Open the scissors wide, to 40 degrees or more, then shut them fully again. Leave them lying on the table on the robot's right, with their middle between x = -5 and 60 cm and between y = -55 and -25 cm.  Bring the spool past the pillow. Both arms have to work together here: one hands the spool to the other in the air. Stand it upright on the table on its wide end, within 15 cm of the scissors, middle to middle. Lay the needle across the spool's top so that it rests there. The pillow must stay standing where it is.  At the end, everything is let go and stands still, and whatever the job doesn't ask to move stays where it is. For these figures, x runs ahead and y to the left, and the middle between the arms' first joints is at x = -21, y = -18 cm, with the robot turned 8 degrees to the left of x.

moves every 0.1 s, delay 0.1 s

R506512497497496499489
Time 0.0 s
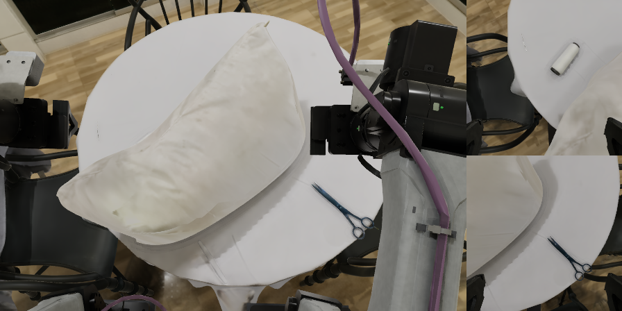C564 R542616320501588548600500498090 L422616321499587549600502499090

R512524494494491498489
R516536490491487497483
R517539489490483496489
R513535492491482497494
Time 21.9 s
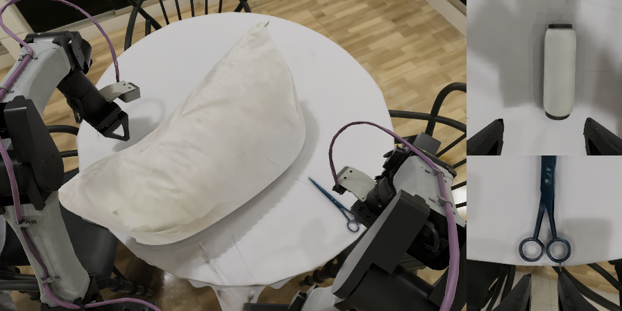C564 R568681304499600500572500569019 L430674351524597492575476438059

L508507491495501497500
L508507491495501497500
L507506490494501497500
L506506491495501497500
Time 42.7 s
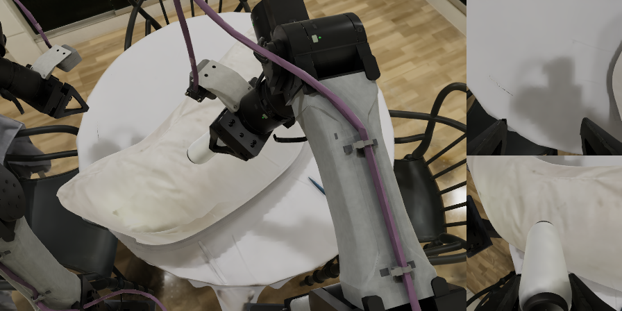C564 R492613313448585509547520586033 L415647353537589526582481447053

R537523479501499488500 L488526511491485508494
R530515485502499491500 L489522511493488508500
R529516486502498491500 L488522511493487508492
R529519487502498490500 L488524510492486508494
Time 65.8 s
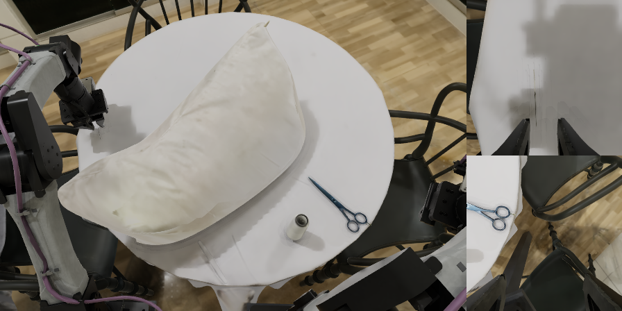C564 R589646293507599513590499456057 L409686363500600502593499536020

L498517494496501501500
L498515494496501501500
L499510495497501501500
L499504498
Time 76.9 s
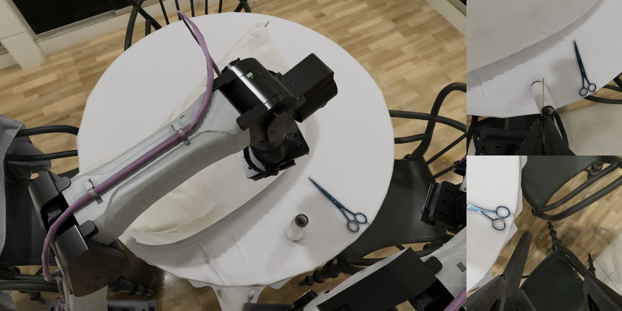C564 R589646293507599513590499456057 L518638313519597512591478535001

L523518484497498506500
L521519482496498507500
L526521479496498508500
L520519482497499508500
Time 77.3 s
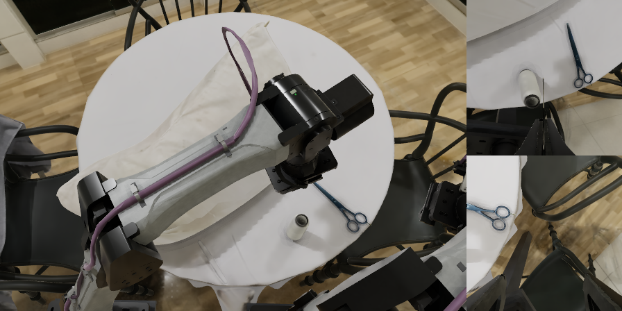C564 R589646293507599513590499456057 L528642308517598508591481536001

L511524480496498510500
L504525481495498511500
L503525481496498511500
L504524481496499511500
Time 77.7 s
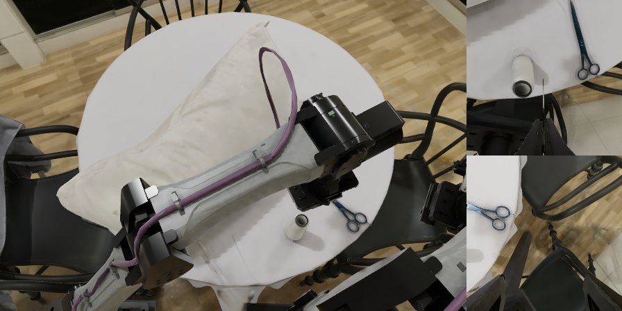C564 R589646293507599513590499456057 L535647302512599504592488537001

L500518486497499509500
L496516491498499508500
L491516494499499507500
L491517495499499507500
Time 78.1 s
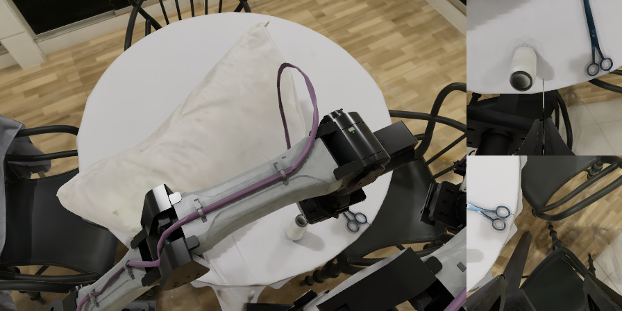C564 R589646293507599513590499456057 L537652298506600501592494538001

L491517495499500507500
L495509496500500503500
L496509496500500503500
L495509495500500503500
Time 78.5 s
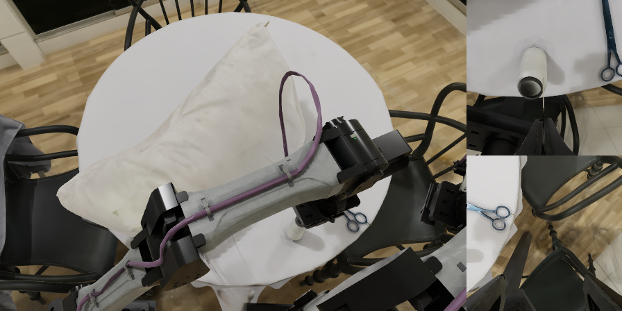C564 R589646293507599513590499456057 L535657297501600498592500538001

L497504495
L497502496
L497497497
L498494498
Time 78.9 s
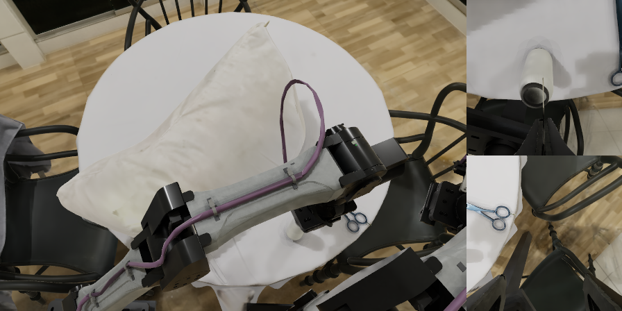C564 R589646293507599513590499456057 L534661296499600497592502539001

L497494498
L496494498
L496494497
L496494498
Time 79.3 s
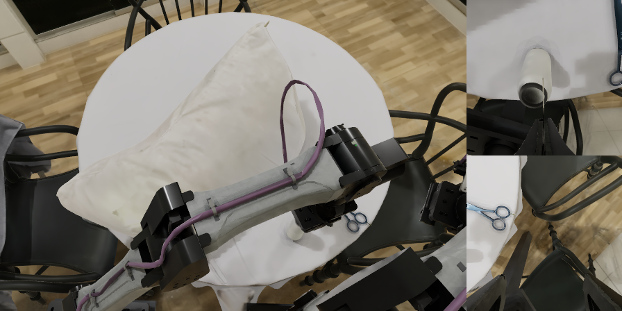C564 R589646293507599513590499456057 L534660296499600497592502539001

L498495499
L498498500
L498501501
L498501501
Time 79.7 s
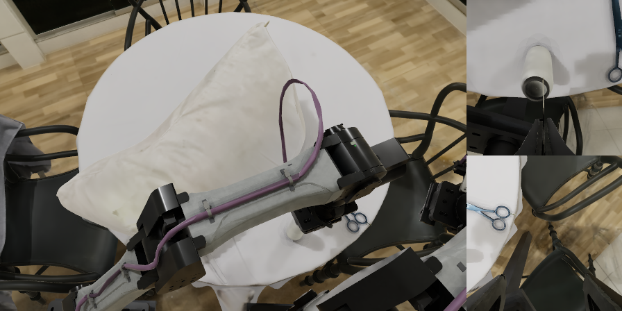C564 R589646293507599513590499456057 L534659295500600498592501538000

hold
hold
hold
hold
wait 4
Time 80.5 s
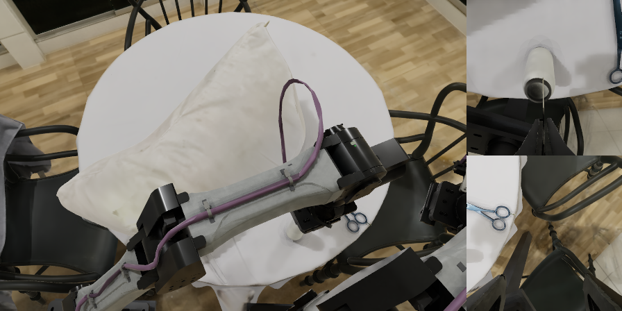C564 R589646293507599513590499456057 L534659295499600498592502538000

L499505502
L498508504
L497509506
L500506508
L502503508501501497500
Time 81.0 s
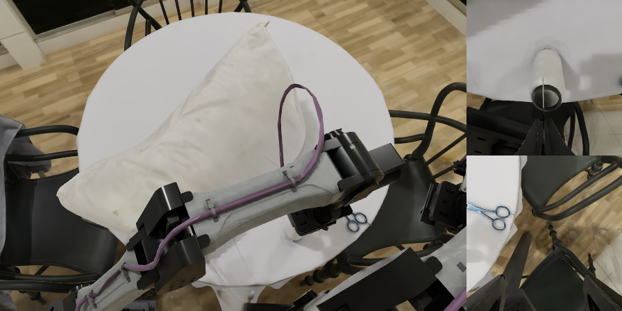C564 R589646293507599513590499456057 L532662295495600497592505538000

L503502509502501497500
L502504509502501497500
L502503508501501497500
L502500507501501497500
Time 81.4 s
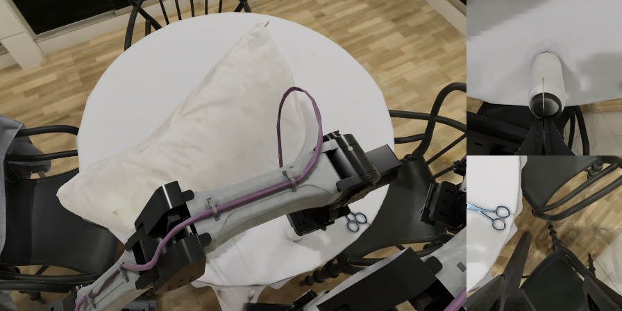C564 R589646293507599513590499456057 L532664295495600497592505539000

L503497507501501497500
L503497506501501497500
L503497506501501497500
L503497506501501497500
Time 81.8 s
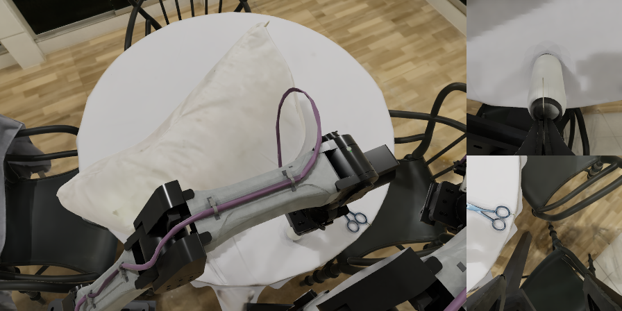C564 R589646293507599513590499456057 L532665296496600497592505539000

L502497505
L501497503
hold
hold
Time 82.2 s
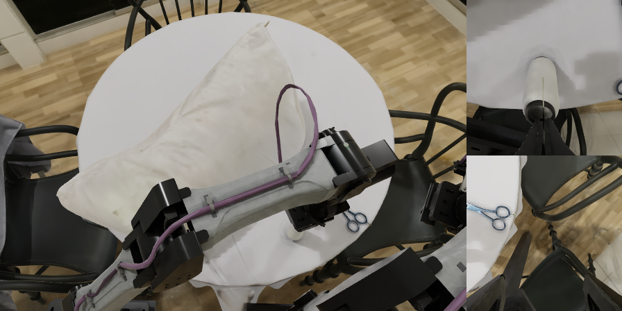C564 R589646293507599513590499456057 L532664297498600499592502538000

hold
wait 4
L499502499
L499504499
L499505500
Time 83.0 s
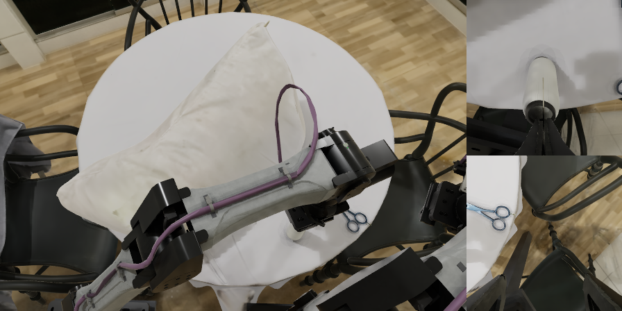C564 R589646293507599513590499456057 L532664297498600498593503538000

L501503500
L502501501
L502501501
hold
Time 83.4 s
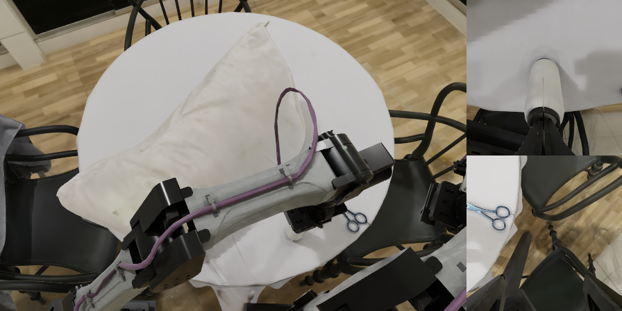C564 R589646293507599513590499456057 L532666297497600498593503538000

hold
hold
hold
L501500500500500500514
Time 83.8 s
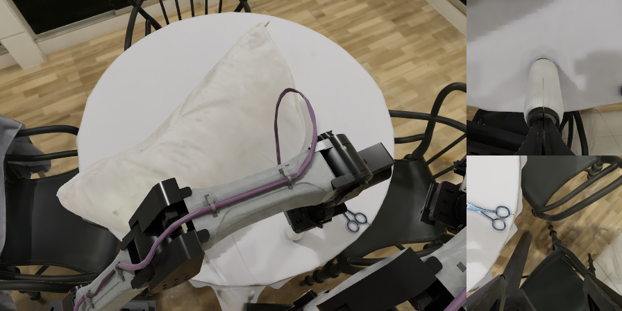C564 R589646293507599513590499456057 L532666297498600498593502538000

L500500500500500500508
L500499500500500500509
hold
L500494499500500500509
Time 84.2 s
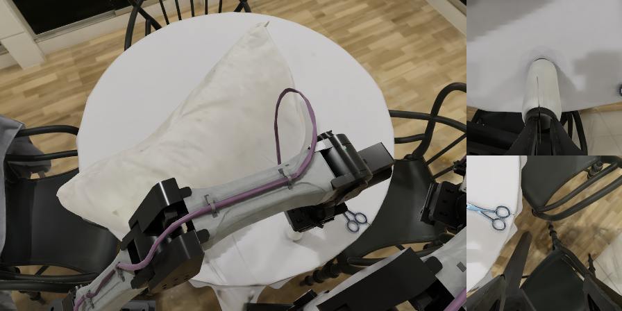C564 R589646293507599513590499456057 L532666297498600499593502538011

L500488500500500500506
L497476498502500495517
L494466497504500490514
L491460496506500486521
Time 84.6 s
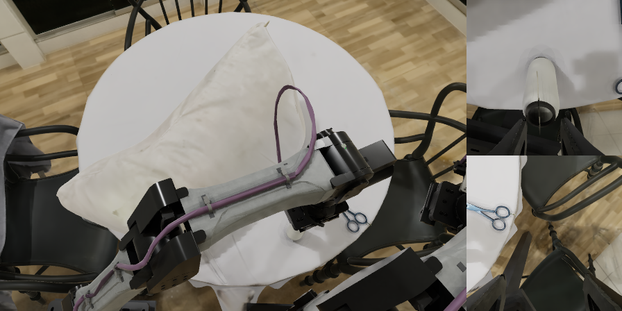C564 R589646293507599513590499456057 L532663297500600499593500538028

L493456497508500482514
L501471500506500486507
L505487502504500491500
L508501503501500496500
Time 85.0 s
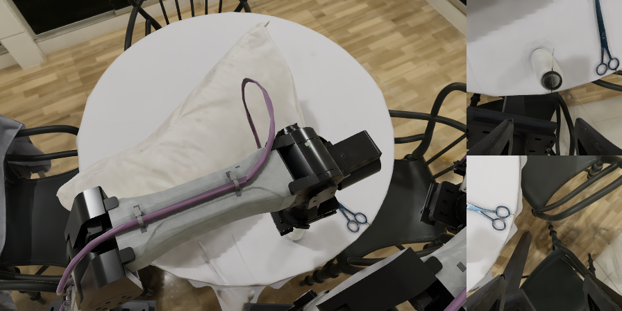C564 R589646293507599513590499456057 L527650295514599506591484537045

L506508502
L504506501
L504505501
L503505501
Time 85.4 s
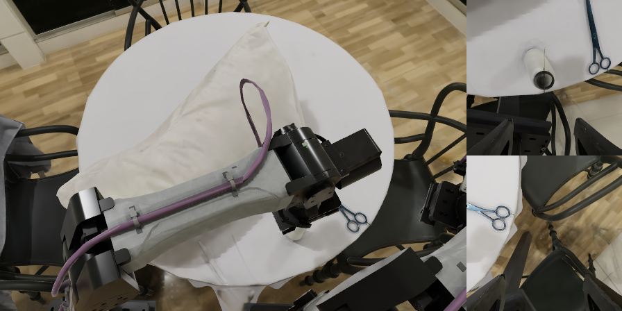C564 R589646293507599513590499456057 L528650296517598507591482537045

L502506500
L501506500
L501506500
L500505500
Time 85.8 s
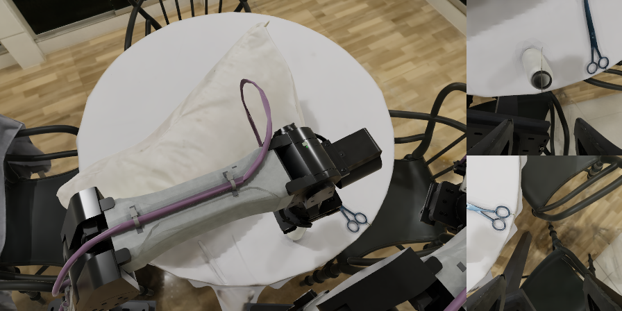C564 R589646293507599513590499456057 L529650296517598507591481537045

L499503500
hold
hold
hold
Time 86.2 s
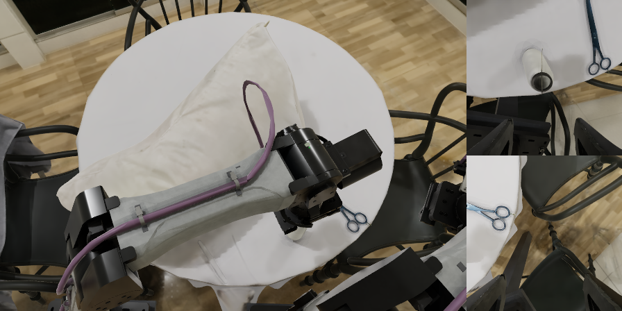C564 R589646293507599513590499456057 L529651296517598506591482537045

hold
hold
hold
hold
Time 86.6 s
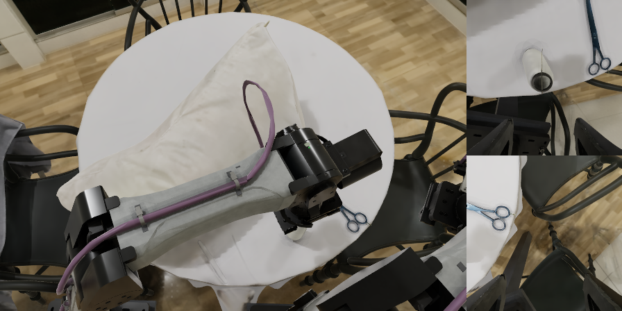C564 R589646293507599513590499456057 L529651296517598506591482537045

hold
hold
hold
hold
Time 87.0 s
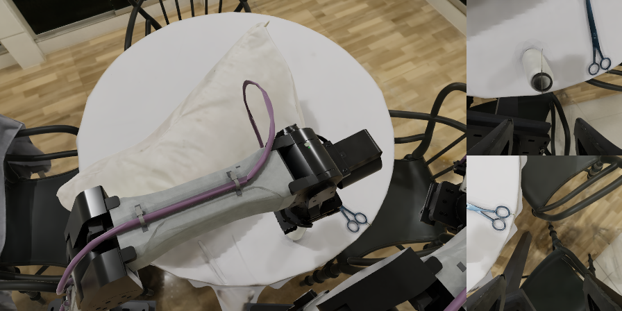C564 R589646293507599513590499456057 L529651296517598506591482537045

hold
hold
hold
hold
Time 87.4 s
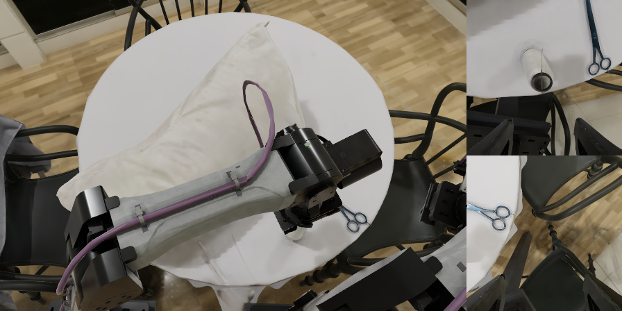C564 R589646293507599513590499456057 L529651296517598506591482537045

done
